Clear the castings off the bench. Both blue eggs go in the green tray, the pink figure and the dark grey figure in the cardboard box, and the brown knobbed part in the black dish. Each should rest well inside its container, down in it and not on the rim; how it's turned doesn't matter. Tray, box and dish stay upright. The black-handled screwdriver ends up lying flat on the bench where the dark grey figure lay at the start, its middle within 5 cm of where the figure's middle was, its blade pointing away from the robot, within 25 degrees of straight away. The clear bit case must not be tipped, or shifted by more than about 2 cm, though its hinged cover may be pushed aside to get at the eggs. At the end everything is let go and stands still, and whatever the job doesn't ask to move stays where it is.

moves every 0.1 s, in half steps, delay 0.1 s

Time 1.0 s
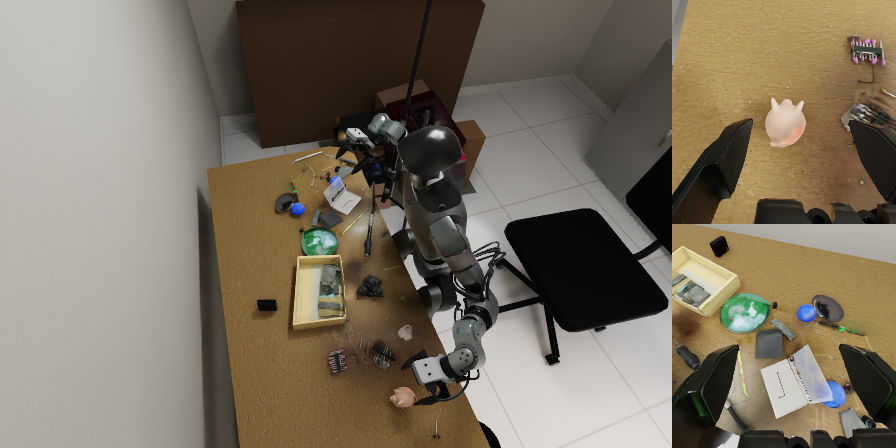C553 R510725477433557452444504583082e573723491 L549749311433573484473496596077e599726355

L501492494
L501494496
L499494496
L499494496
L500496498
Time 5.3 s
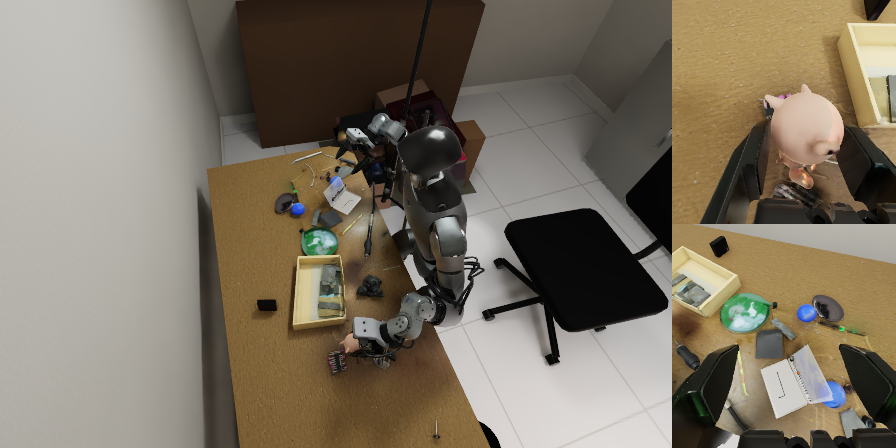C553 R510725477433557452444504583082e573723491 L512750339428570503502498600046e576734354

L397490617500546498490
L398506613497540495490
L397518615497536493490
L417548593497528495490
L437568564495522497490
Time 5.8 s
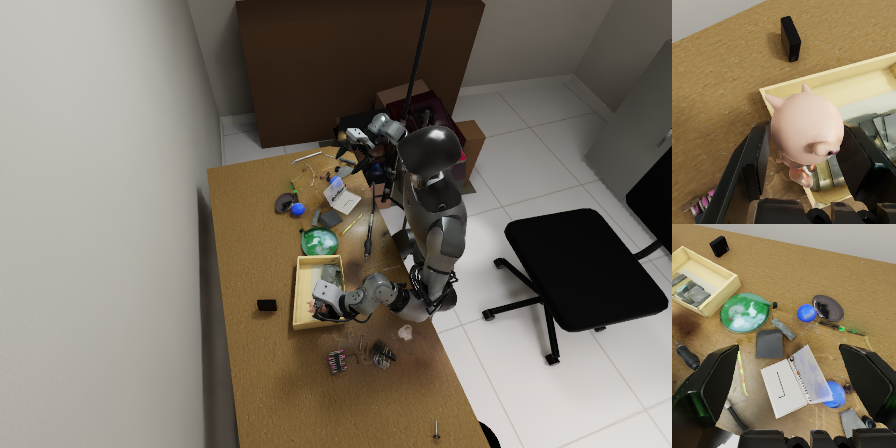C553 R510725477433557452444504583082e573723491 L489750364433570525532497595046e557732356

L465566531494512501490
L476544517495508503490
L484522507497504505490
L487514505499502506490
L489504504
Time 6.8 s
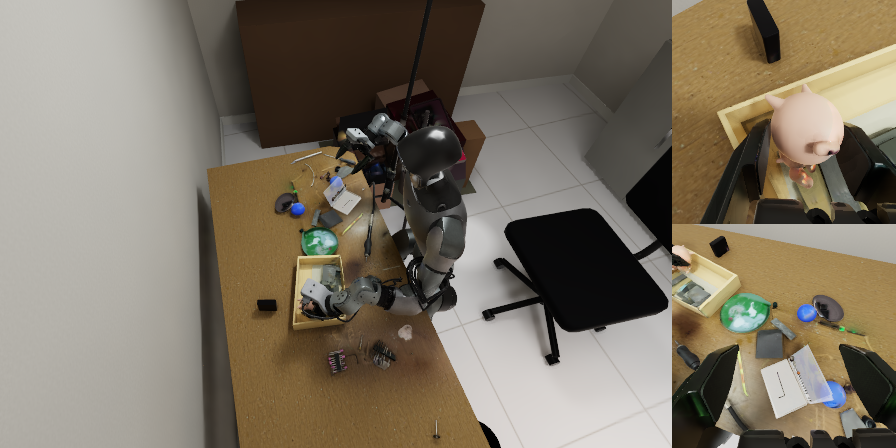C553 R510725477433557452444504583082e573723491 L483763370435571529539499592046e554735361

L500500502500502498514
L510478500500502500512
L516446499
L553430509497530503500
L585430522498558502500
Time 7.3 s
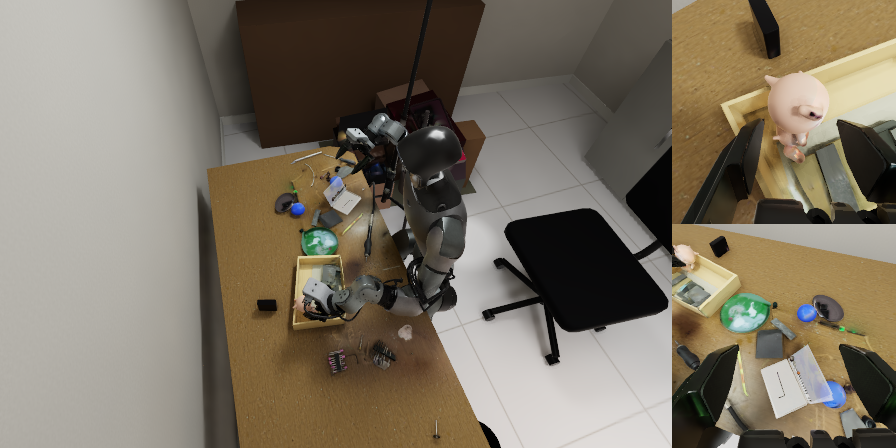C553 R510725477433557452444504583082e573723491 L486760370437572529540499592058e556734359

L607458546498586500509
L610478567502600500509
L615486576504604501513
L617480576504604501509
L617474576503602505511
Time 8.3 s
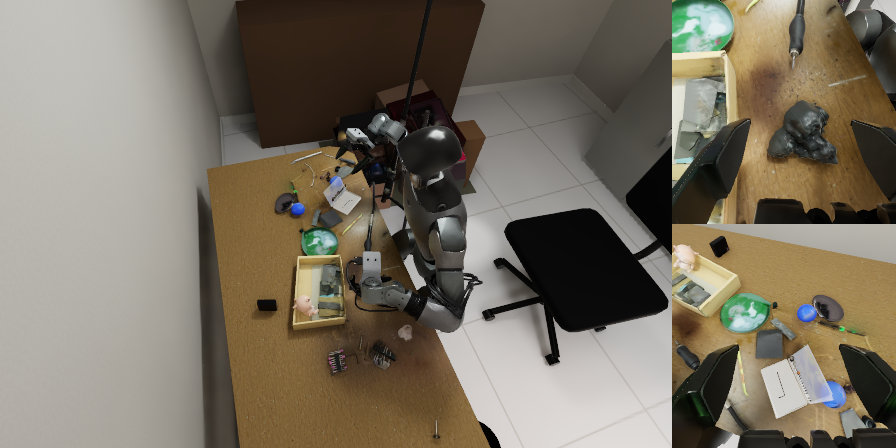C553 R510725477433557452444504583082e573723491 L530754391506573568600497494081e572723345

L506496510504506501500
L502496502
L500494502
L500496500
L500494500
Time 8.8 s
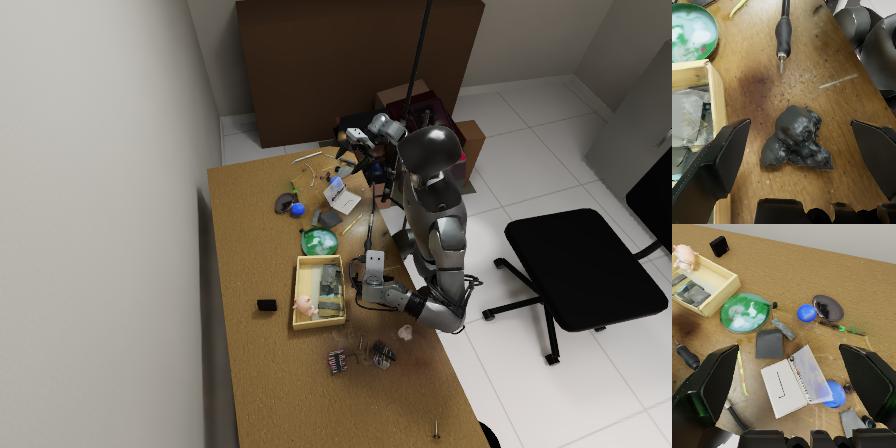C553 R510725477433557452444504583082e573723491 L532755392509572568599498489081e572722344

L500496500
hold
hold
hold
L503530507500498500500
L507560516500496500500
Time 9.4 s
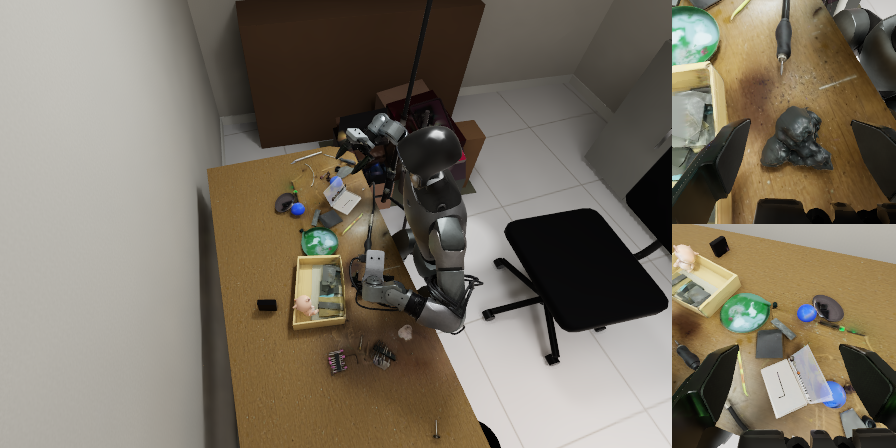C553 R510725477433557452444504583082e573723491 L532755392509572569599498489081e572722344

L507580516
L504578509496496501500
L502562502
L502546500
L502526500
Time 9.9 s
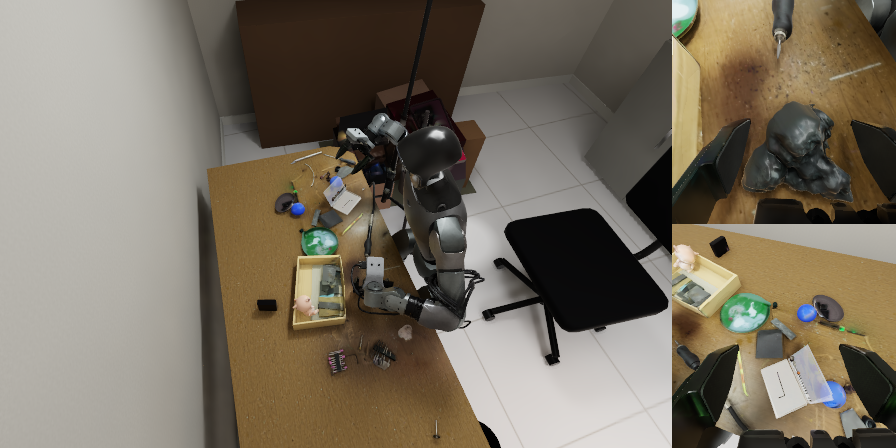C553 R510725477433557452444504583082e573723491 L533768395507572569600498492081e574727347

L504514501
L504508501
L504506501
L502506500
L502506502
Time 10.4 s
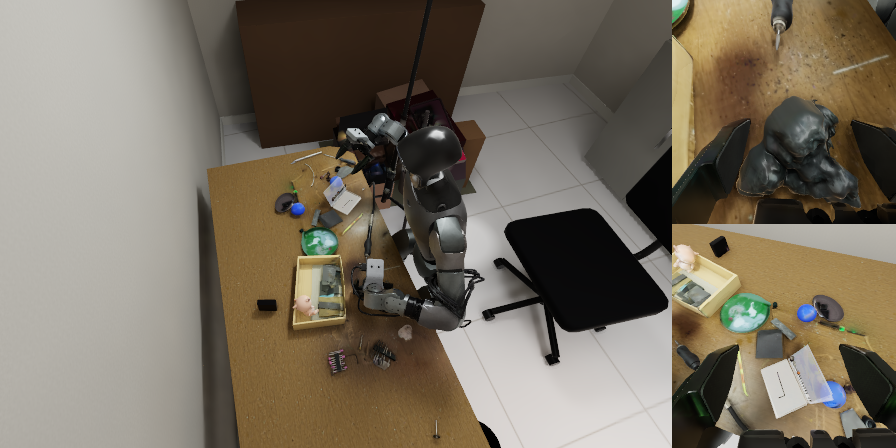C553 R510725477433557452444504583082e573723491 L533770395507572569600498492081e574728348

L502504502
hold
hold
hold
L500500500500500500460
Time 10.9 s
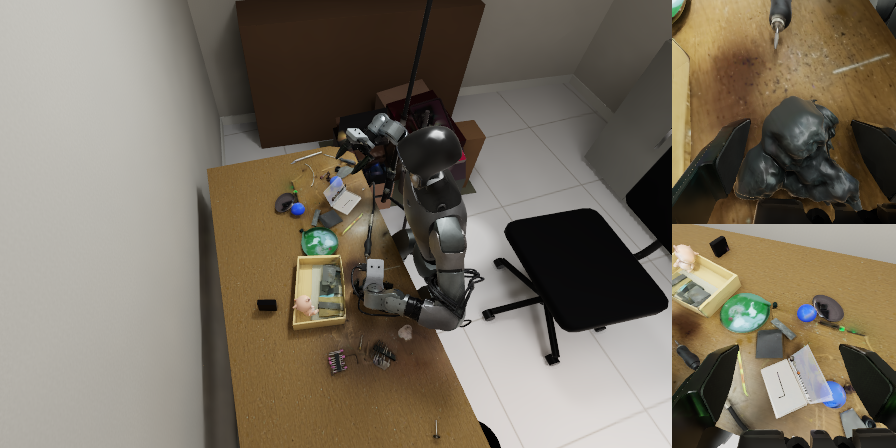C553 R510725477433557452444504583082e573723491 L534770395507573568600498492081e574728348

L500500500500500500460
L500500500500502500460
L502500500500500500460
L500500500500500500460
L500500500500500500460
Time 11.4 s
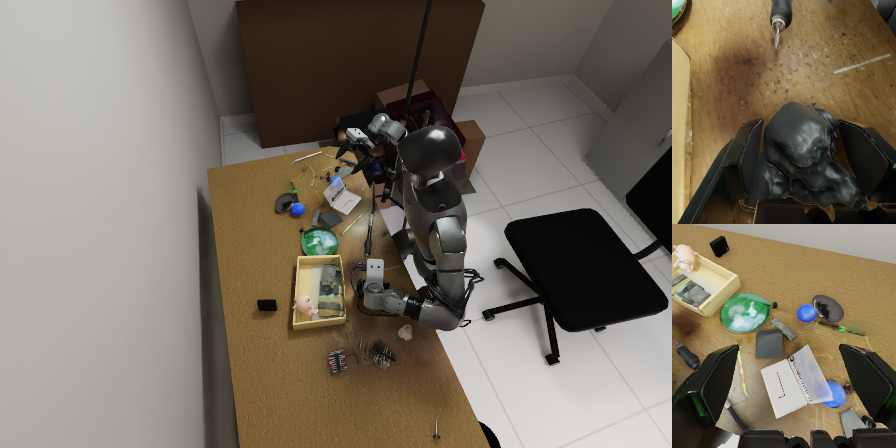C553 R510725477433557452444504583082e573723491 L533770395507573568600498492060e574728348

L496474499
L487448501
L447424501506476501490
L412416501512452501490
L380434505512430501490
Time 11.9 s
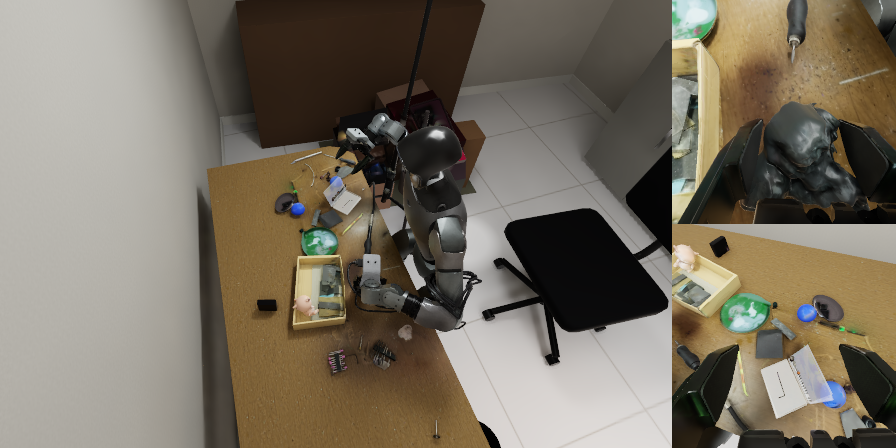C553 R510725477433557452444504583082e573723491 L528762395501573569600499499060e571727348

L365452510512422501490
L360482513505416497490
L361504511497414493490
L380536505492424490490
L398556498488432489490
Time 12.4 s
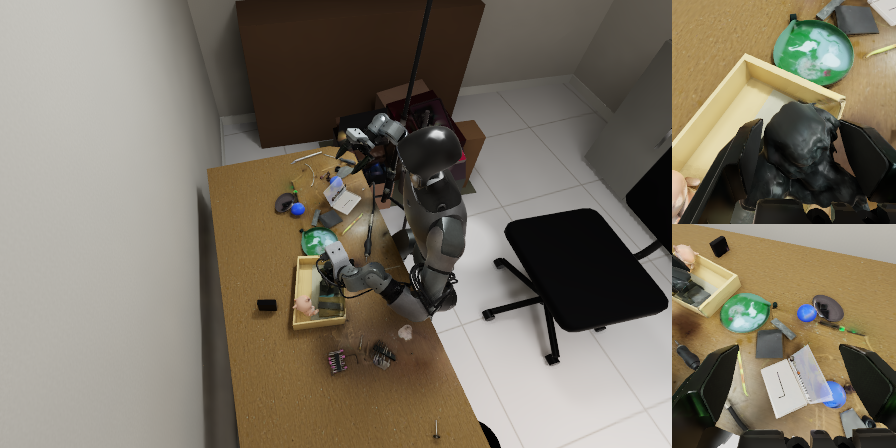C553 R510725477433557452444504583082e573723491 L498755400462568563584498554060e556732357

L432558493489458494490
L459548493492480498490
L478534489495494503490
L485520501
L494510501
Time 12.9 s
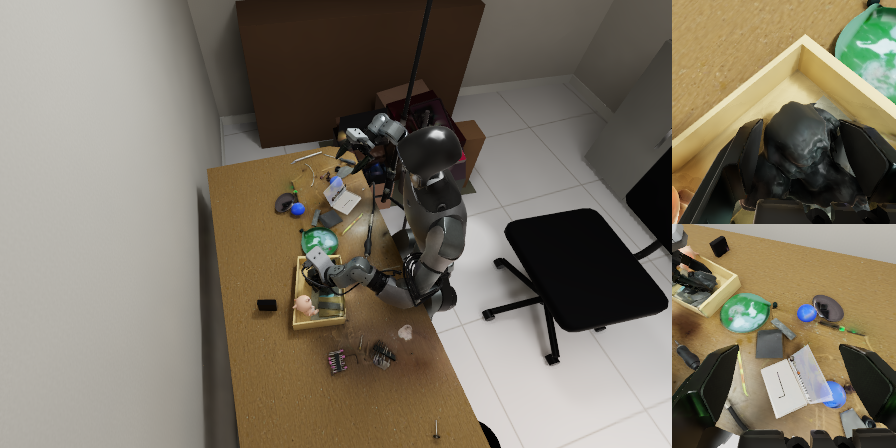C553 R510725477433557452444504583082e573723491 L487765399451572549569498572060e550735366

L500510500
L502508500
L502506500
L502506498
L502506498
L502506500
L502506500
R509514524502508490500 L502506498498500498514
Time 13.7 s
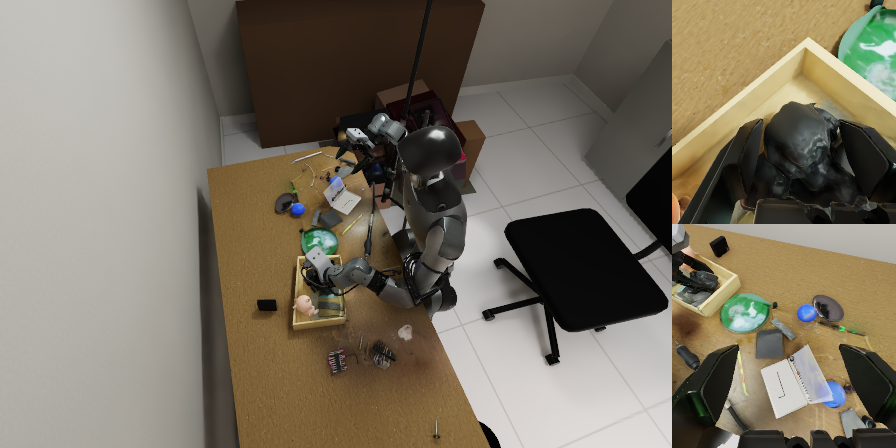C553 R510725477433557452444504583082e573723491 L486766399450571549569499572060e550735367

R520528549504514480500 L502504498498500498513
R515550581502524464500 L508482490498500498511
R505562601500530453500 L512458482
R483568599483530453483e476446538 L525430448
R470568590470532461483e456454532 L532410427
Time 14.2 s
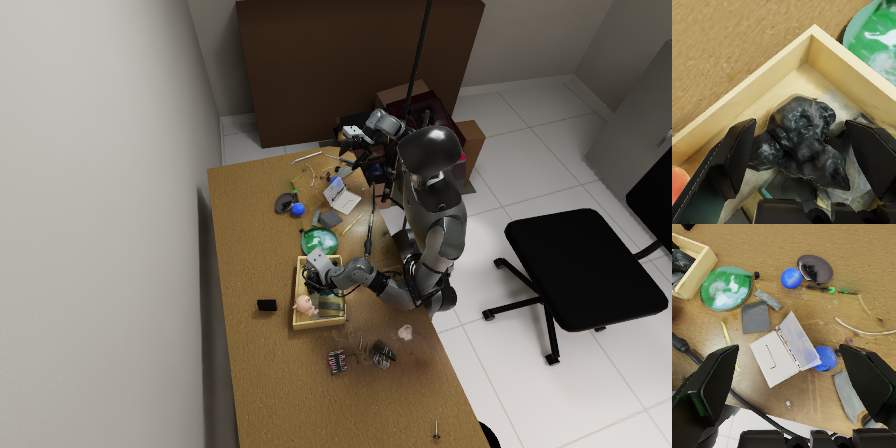C553 R512733490441571461457514589079e573717494 L488764395452574546568499573072e552734364

R451566575473546464477 L543410403503502505500
R440564571490562461485 L549422396505502505500
R441562563510570455481 L547430385505502505500
R452560561525570450488 L544432383504504509500
R466554552526556456493 L540438380504504509500
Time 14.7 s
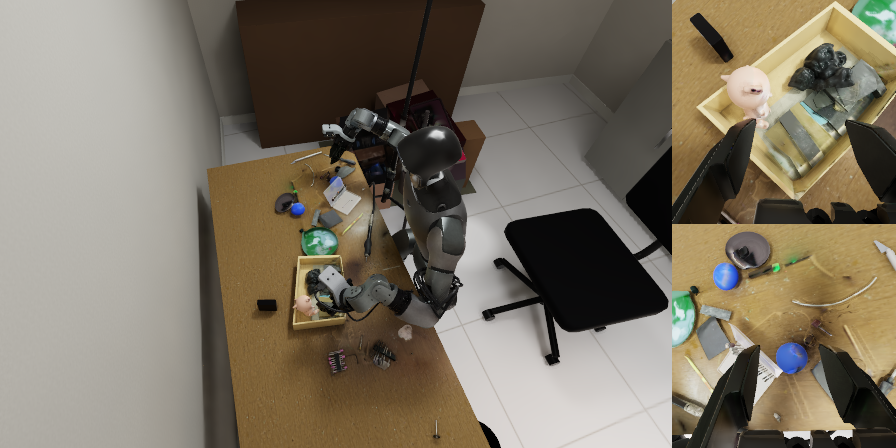C553 R498746505449582475499529596044e556712497 L499751371452575545567498574072e561726349

R476542546522540466500 L541446378504502509500
R495528534513522478500 L531452396502502511500
R504514521509510488500 L523456413502502511500
R507502514507502495500 L509468451502502509500
R498494508 L501478476501500506500
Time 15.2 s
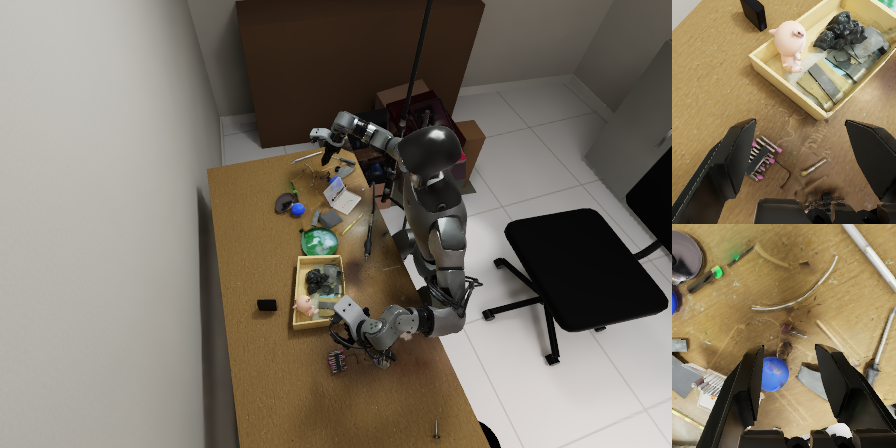C553 R494753511462592493525518595041e543711494 L508744348451574547567498574072e572718342

R497492505 L497484493
R495492505 L497486497
R495492503 L498486498
R498494502 L498486498
R498496502 L498488500
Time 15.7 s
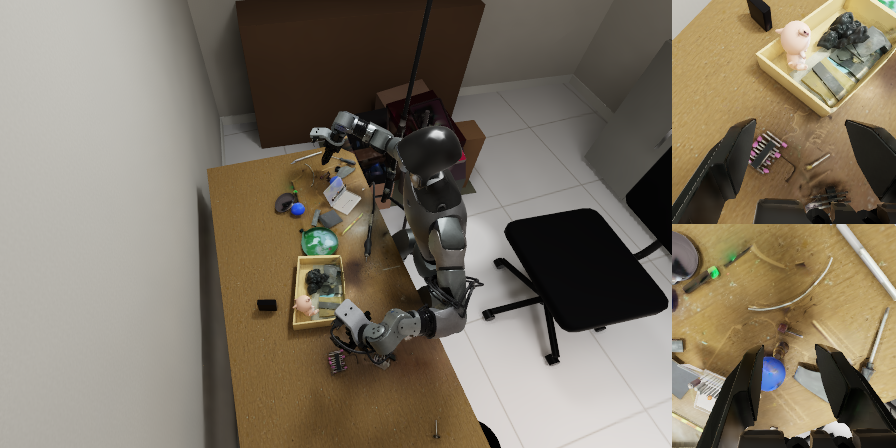C553 R494753512462592495525516596041e543711494 L508742346450573547567498575072e572717342

L498494500
L498496500
hold
hold
hold
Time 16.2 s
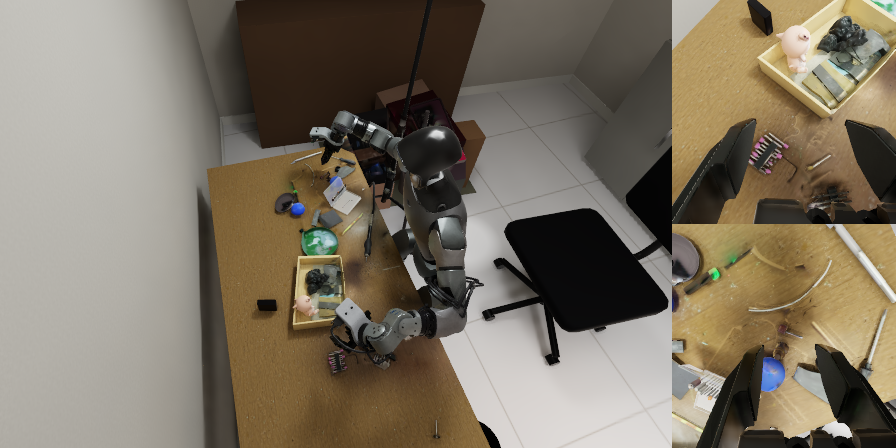C553 R493752512462592495525515596041e543712493 L508741346449572547567499574072e572717341

hold
R497520497503506505500
R495538497508512510500
R498552491517520516500
R499550494524526522500
R508542491521520517500
R514534493514514511500
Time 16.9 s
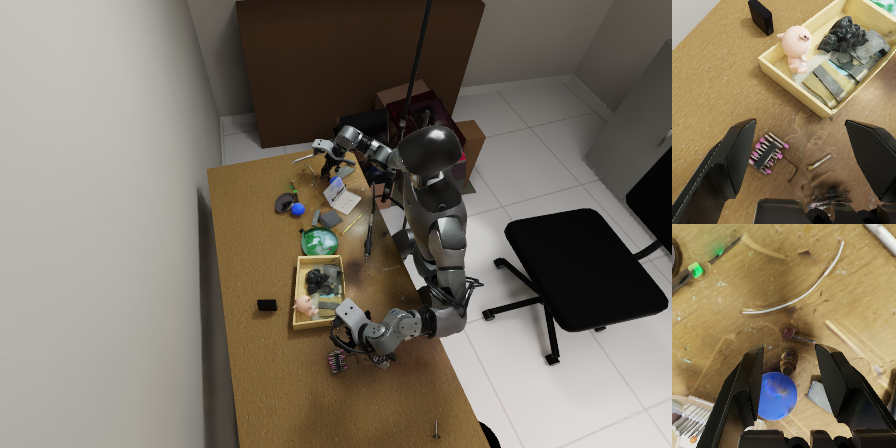C553 R494764508456589505533511594041e545724487 L508741346449572547567499574072e572717341

R513520497509506506500
R508518491505500505500
R505508495
R501504494
hold
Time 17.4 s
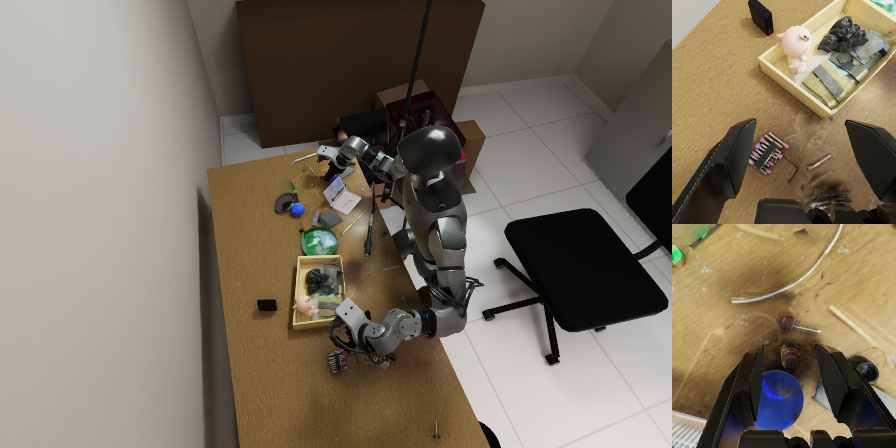C553 R496768507452587512537507593041e549731482 L508741346449572547567499574072e572717341

hold
R501502496
R501502496
hold
hold
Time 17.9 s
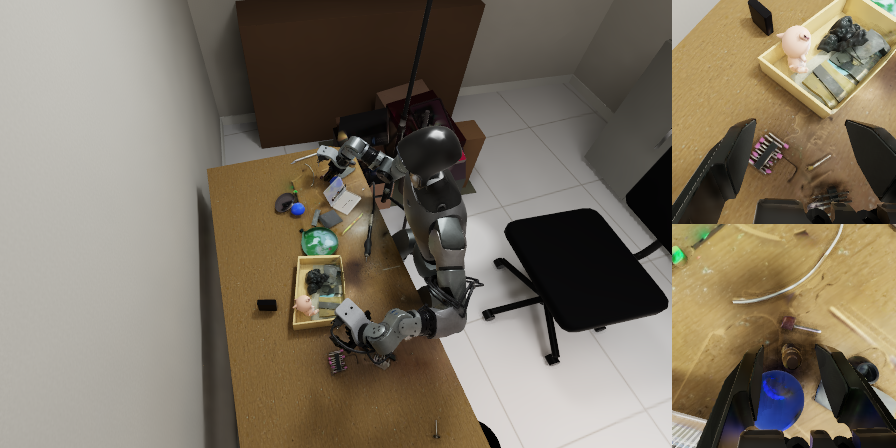C553 R496768507452587512536507593041e550731481 L508741346449572547567499574072e572717341

hold
R500502500498500500460
R500502500498500500460
R500502500498500500474
R502500500500502498487
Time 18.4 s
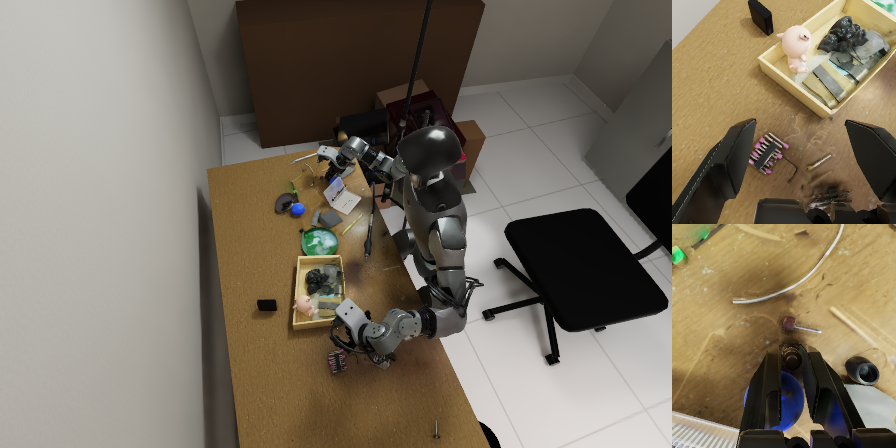C553 R496768507452587512536507593014e550731481 L508741346449572547567499574072e572717341

R502500500500502498487
R500500498500500500487
R489482506
R477464513
R443448518503508505490
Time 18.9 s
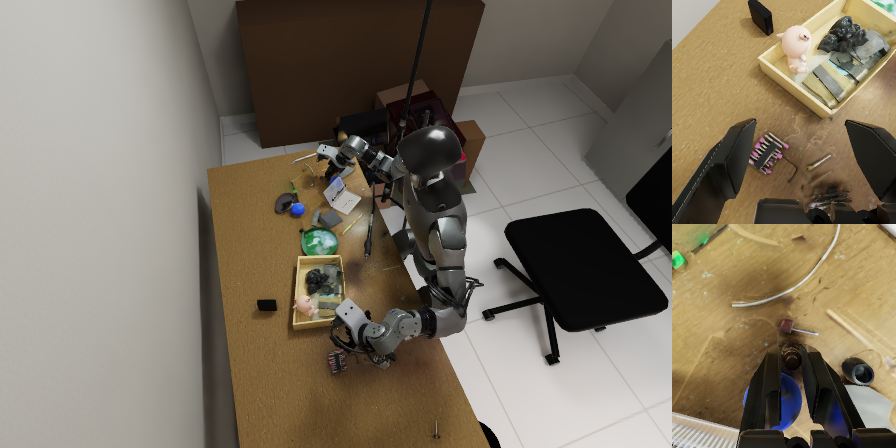C553 R495766508452587513537507593014e547730481 L508741346449572547567499574072e572717341

R419448513505514507490
R405466484510528510490
R406486463519538508490
R410502434515542499490
R416496443514542493490
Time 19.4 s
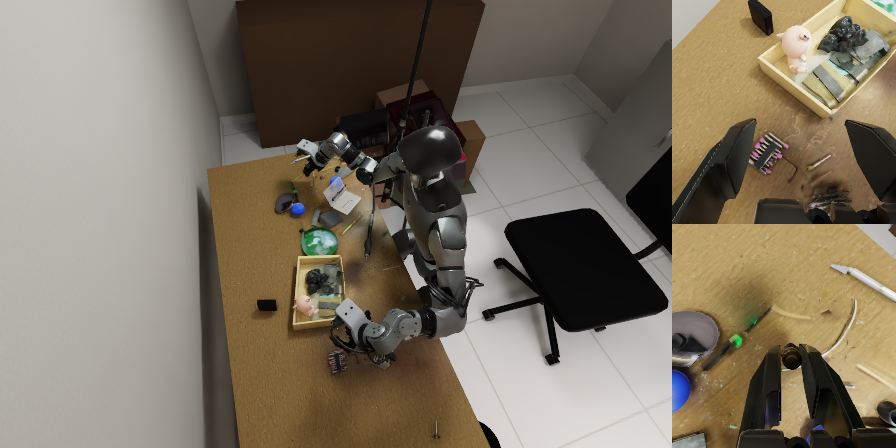C553 R474758502448582524550508586014e530725472 L508741346449572547567499574072e572717341

R428498425503530486490
R434502406493516484490
R453522414492506488490
R467542425493500492490
R479544455
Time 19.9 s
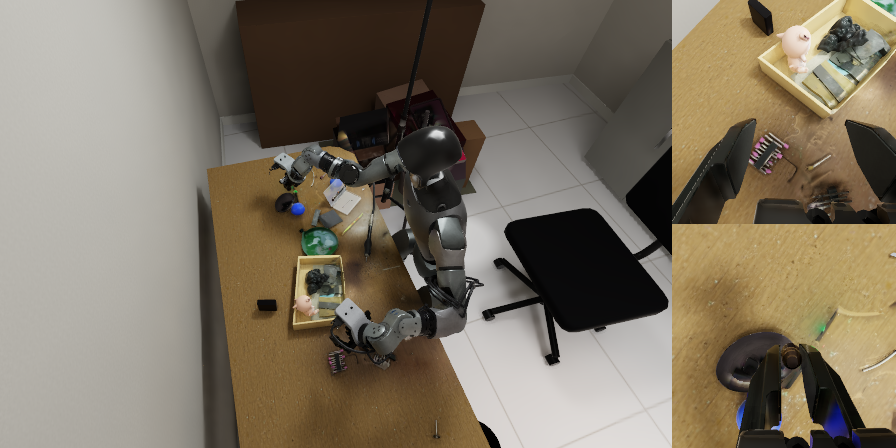C553 R461760485461587530566504575014e517713457 L508741346449572547567499574072e572717341

R479530467
R483514486501498506490
R488510491
R488500491
R490496492
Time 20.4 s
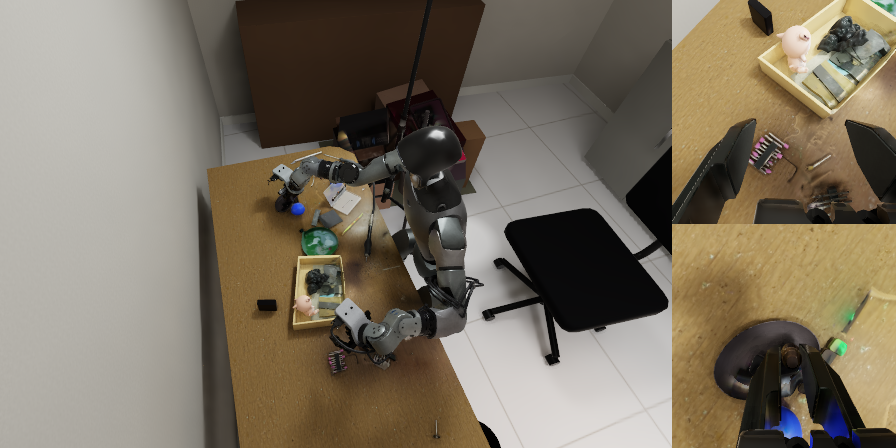C553 R459768482461587530566504575014e517713458 L508741346449572547567499574072e572717341

R492496490
R494496489
R494496489
R494496489
R494496490
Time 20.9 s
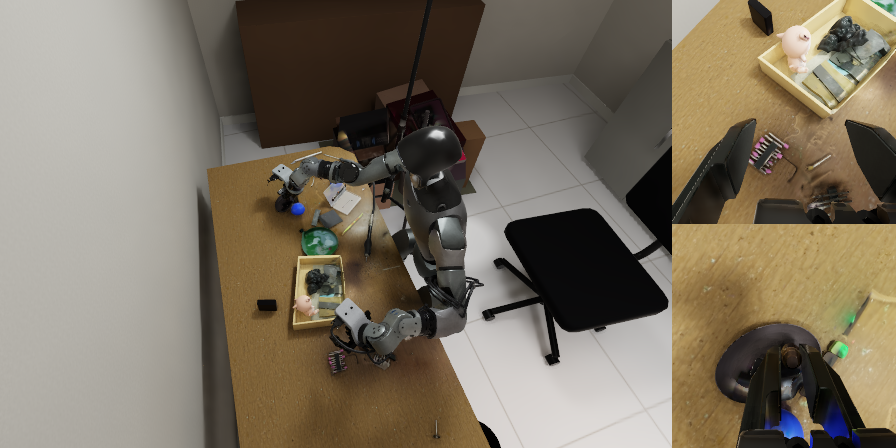C553 R459768482460587530566504575014e517713458 L508741346449572547567499574072e572717341

R496496491
R495496493
R497496497
R498496502
R498496502
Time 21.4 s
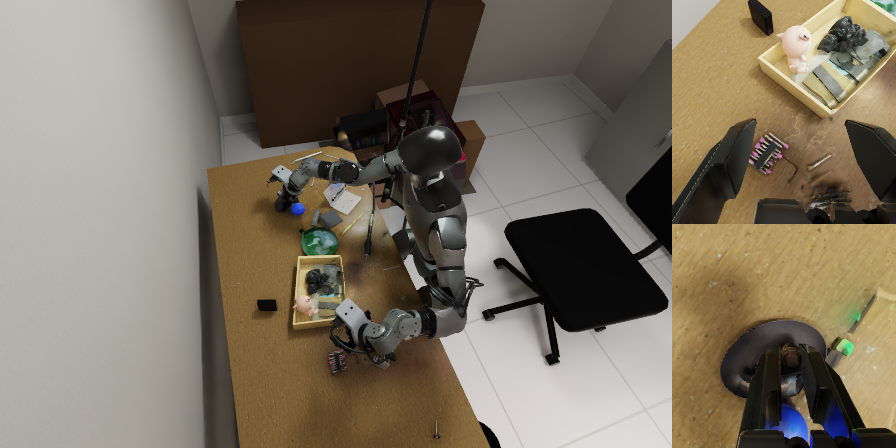C553 R458768480460587529565504576014e517713457 L508741346449572547567499574072e572717341

R498496502
R497496503
R497496503
R498498502
hold
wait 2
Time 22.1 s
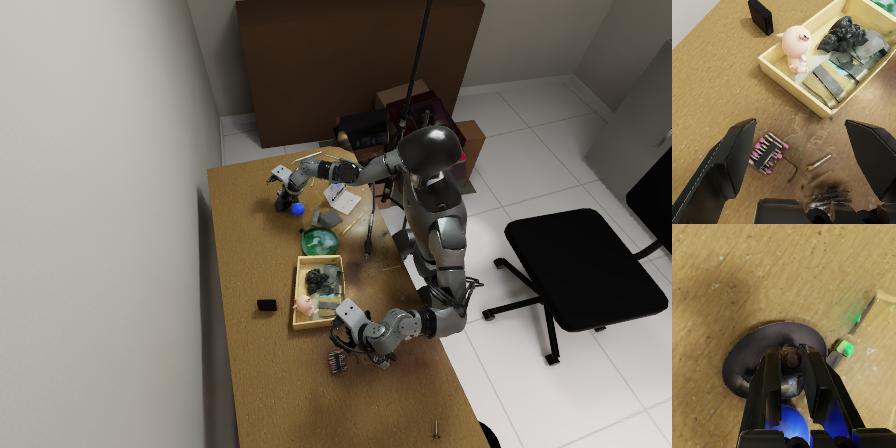C553 R458767480460587529565505576014e517712457 L508741346449572547567499574072e572717341

hold
R500498500500500500516
R500498502500500500516
R504478501500500500512
R509458498
R509436514507472495500
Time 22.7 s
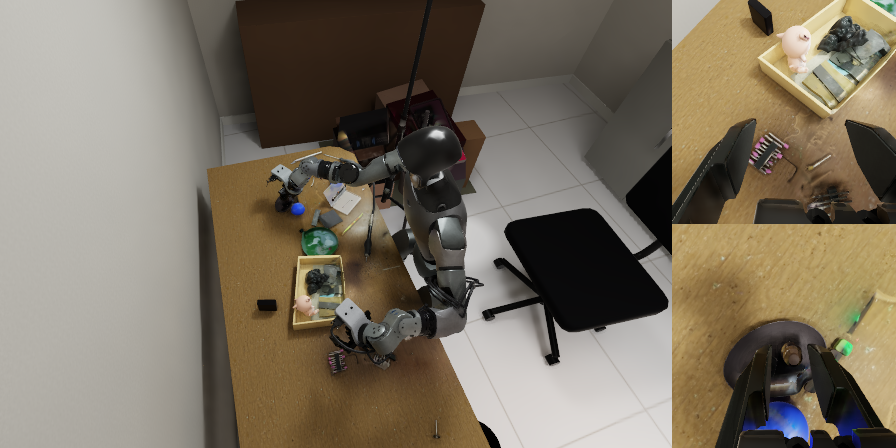C553 R458766480460587529565505576028e517712458 L508741346449572547567499574072e572717341

R508424537516446491500
R512448558526428485500
R518480559528422484500
R532498550530416482509
R545504528531410478509
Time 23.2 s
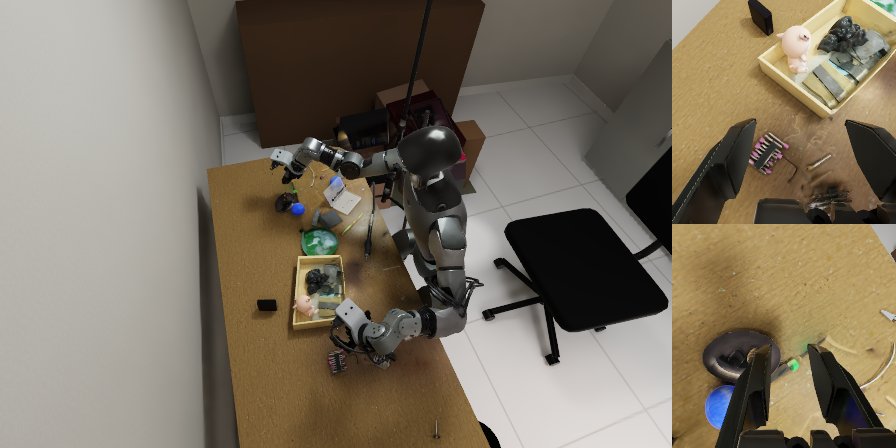C553 R460754491454586521528492596030e519711467 L508741346449572547567499574072e572717341

R551492511534404477513
R556486508536400473509
R563492493534396464513
R566490498536400459509
R570488499534402454513
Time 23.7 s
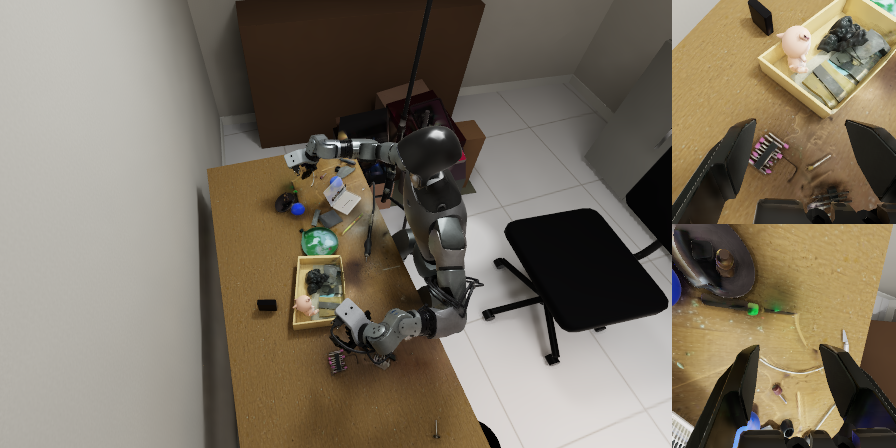C553 R473753497461591515456467583050e532712486 L508741346449572547567499574072e572717341

R572492499533404452510
R575490504530404455514
R575492502526404456509
R579490505523404460505
R573486503519404467500
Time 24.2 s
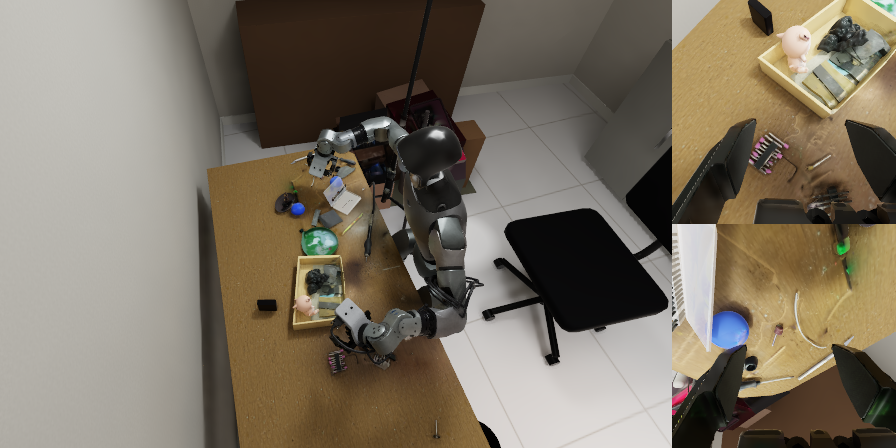C553 R492753499486597520404482521069e543700496 L508741346449572547567499574072e572717341

R559496500515422477500
R539506490507436487500
R509502488500464498500
R493494494499484504500
R483490494498496508500
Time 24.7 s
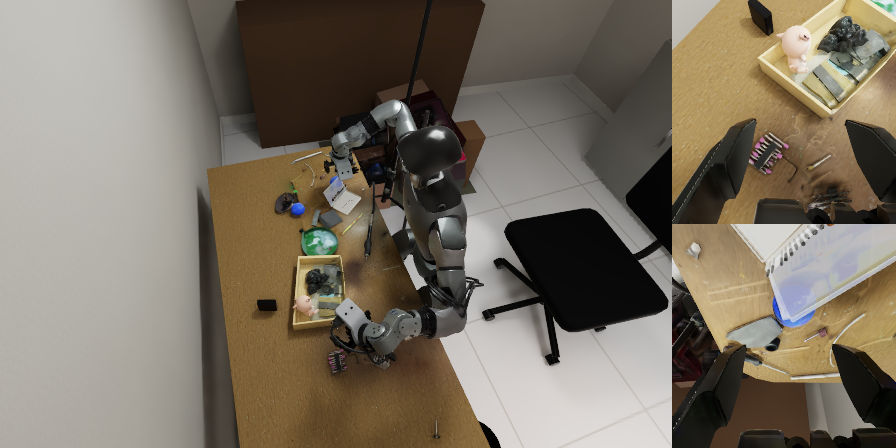C553 R506755500495597525404502473070e549688498 L508741346449572547567499574072e572717341

R489490504501500506500
R489490504501502506500
R487490505501502506500
R489492504
R495496503
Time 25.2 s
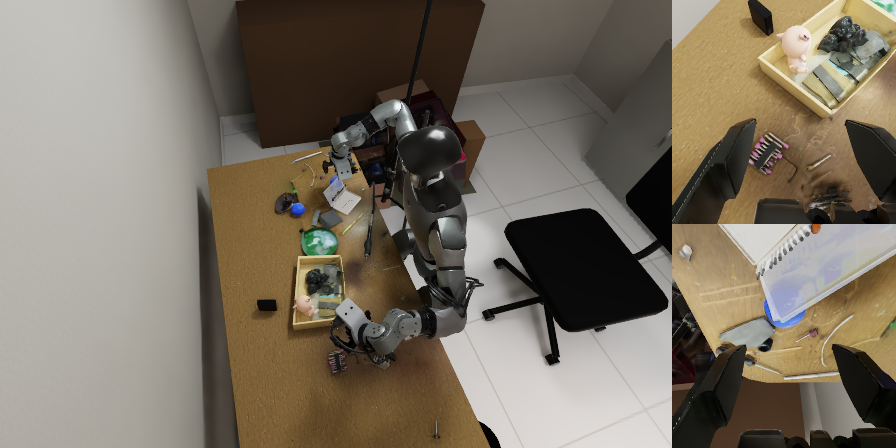C553 R505754499492597523404499472070e549687498 L508741346449572547567499574072e572717341

R497498503
hold
hold
R504532499496496499500
R509562498492490498500
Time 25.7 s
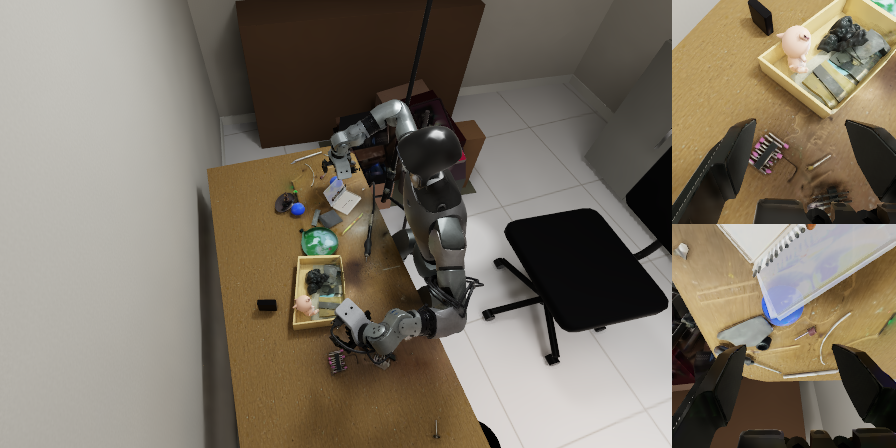C553 R504754499491597523404498472070e549689498 L508741346449572547567499574072e572717341

R510578500493488496500
R509572506499490496500
R507556506501494496500
R507540508
R505522505
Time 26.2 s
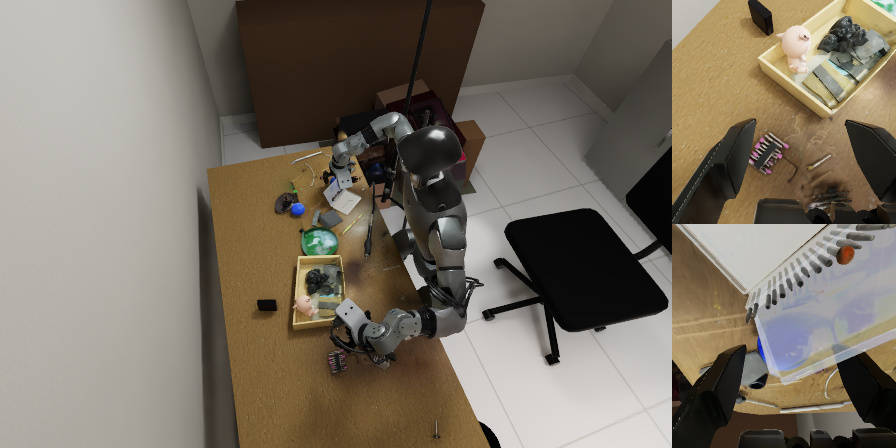C553 R505768498491598517405497468070e550699499 L508741346449572547567499574072e572717341

R503510503
hold
hold
hold
R502502500500498498460
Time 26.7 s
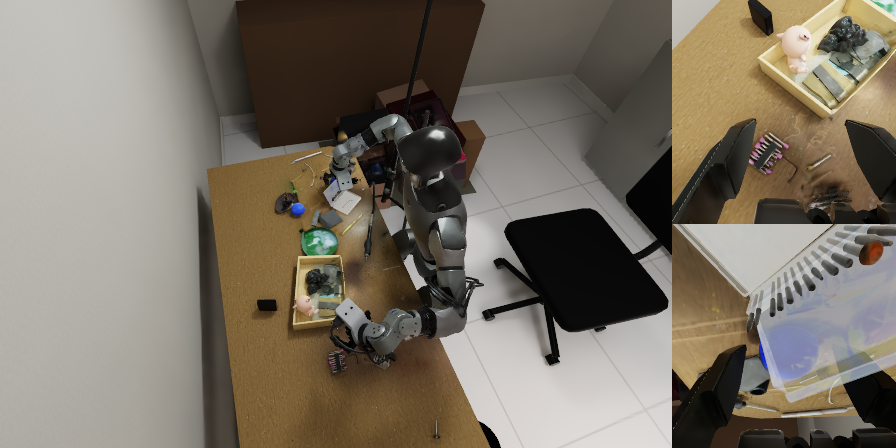C553 R505770499491598518405497468070e550701499 L508741346449572547567499574072e572717341

R502500500500498500460
R500500500500500500460
R500500500500500500460
R486482507500500500460
R474464515500500500460
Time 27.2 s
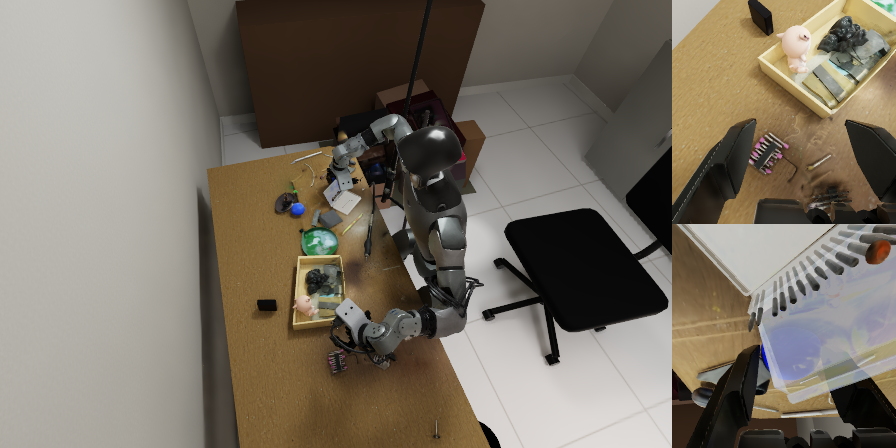C553 R505770499491598518406498467047e549701499 L508741346449572547567499574072e572717341

R444444496500486502490
R422438471497474505490
R414450432498456508490
R427468413503446507490
R438480390507438508490
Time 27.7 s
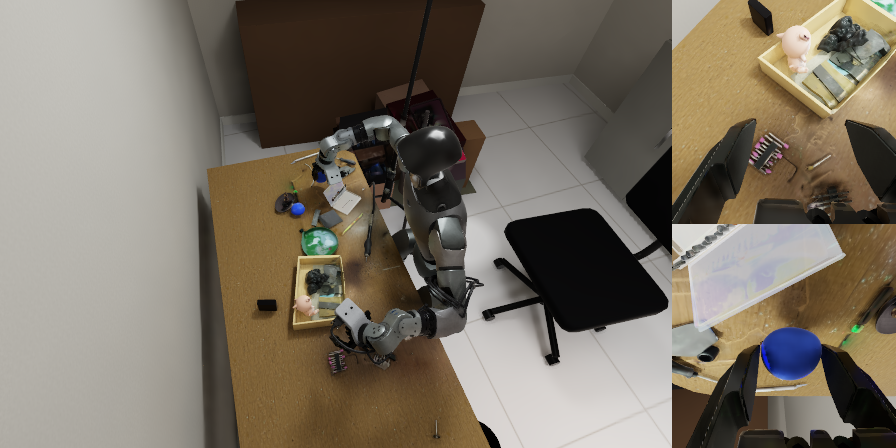C553 R490758492483597514414492450047e542701496 L508741346449572547567499574072e572717341

R450484383509434508490
R470492375509428504490
R484498366508424502490
R501504361507424497490
R512508359504424493490
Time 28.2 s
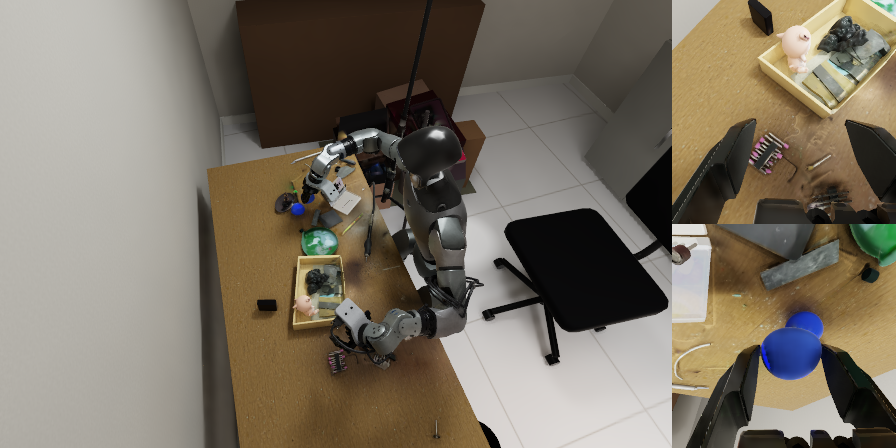C553 R481756464473596506450492414047e531707488 L508741346449572547567499574072e572717341

R518516361500426492490
R521524365498430491490e453508435
R519536392499448494490e464510439
R515544411501460496490
R509544447500480498490
